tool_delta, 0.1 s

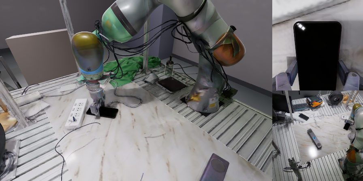R -203 566 591, 0 100 0, 21 0 98, 73. Camera 574, 0 58 81, 100 0 0

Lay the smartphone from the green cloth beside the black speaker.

R499500493500500500460
